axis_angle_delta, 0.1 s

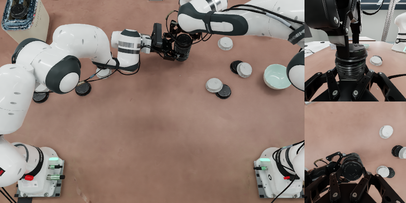R 549 -123 169, -2 0 -100, -29 -96 1, 75. L 552 -128 102, 1 -97 -22, -100 -1 0, 84. Camera -97 15 1034, 36 1 -93, 0 -100 -1

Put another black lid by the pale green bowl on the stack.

right position: 0.5 0.1 -1.2; rotation: 0.26 -0.95 -0.20 0.6; gripper: 3.5
left position: 0.0 0.0 0.0; gripper: 7.3
